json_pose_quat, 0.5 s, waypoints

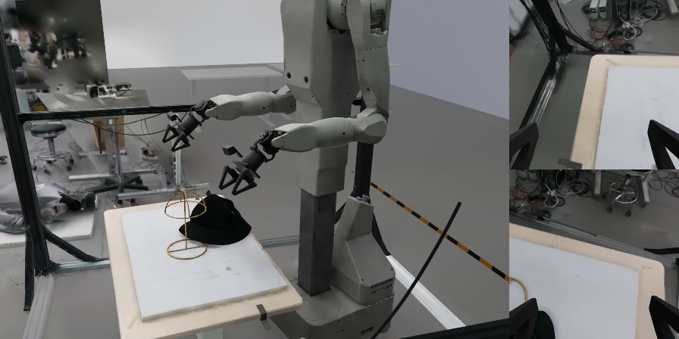R 589 -274 371, 78 -4 -63, 6 -99 13, 89. L 594 294 374, 79 9 -61, -1 -99 -16, 89. Base. Camera 1194 1519 937, -46 -82 -34, -87 49 0
{"right": {"position": [0.589, -0.274, 0.371], "rotation": [0.048, 0.900, 0.053, 0.430], "gripper": 0.089}, "left": {"position": [0.594, 0.294, 0.374], "rotation": [0.071, -0.896, 0.041, -0.437], "gripper": 0.089}, "base": [0.000, 0.000, 0.000]}

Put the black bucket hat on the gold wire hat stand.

{"right": {"position": [0.483, -0.156, 0.252], "rotation": [-0.109, 0.876, 0.274, 0.383]}}
